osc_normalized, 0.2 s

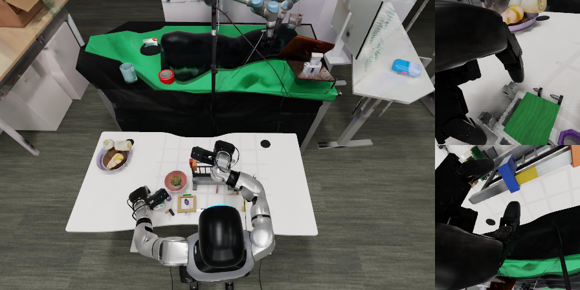R 394 -13 249, 2 26 -97, 100 -8 0, 51, tips -10 56 129, -3 118 127, -44 50 62. L 312 318 27, 6 -25 -97, -98 -19 -1, 78, tips -19 -40 126, -21 -131 126, -52 -47 58. Camera -146 11 1138, 57 -3 -82, -7 -100 -1

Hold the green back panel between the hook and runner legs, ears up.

[0.000, 0.000, 0.000, 0.000, 0.000, 0.000, -0.13, 0.000, 0.000, 0.000, 0.000, 0.000, 0.000, 0.000, 0.000, 0.000, -0.002, -0.003, -0.002, 0.000, 0.000, 0.000, -0.69, 0.000, 0.000, 0.000, 0.000, 0.000, 0.000, 0.000, 0.000, 0.000]
